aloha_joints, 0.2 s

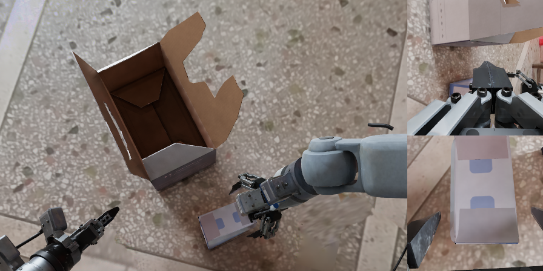R joints -24 35 -64 103 16 -18 -26, 227 -77 121, -5 52 -85, 100 8 -1, 96. L joints 64 -8 27 -117 -115 2 7, 296 158 256, 43 -66 -61, 9 -64 76, 0. Camera 131 32 1329, 23 -7 -97, -30 -95 0
[1.117, -0.145, 0.466, -2.037, -2.004, 0.042, 0.126, 0.00, -0.425, 0.604, -1.121, 1.806, 0.282, -0.306, -0.457, 0.94]

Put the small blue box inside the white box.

[1.071, -0.177, 0.435, -1.991, -2.033, 0.095, 0.112, 0.00, -0.398, 0.633, -1.121, 1.877, 0.274, -0.440, -0.453, 0.95]
